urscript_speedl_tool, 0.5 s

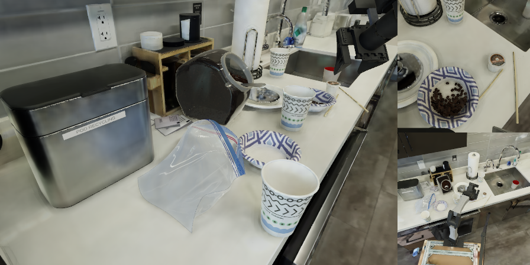R 442 232 719, -9 68 73, 99 0 13, 74. Camera 384, 1 53 85, 100 -1 0

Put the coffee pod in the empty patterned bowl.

speedl(in_tool([0.041, 0.112, 0.176, -0.16, 0.00, 0.12]), a=5)
rq_move(0)
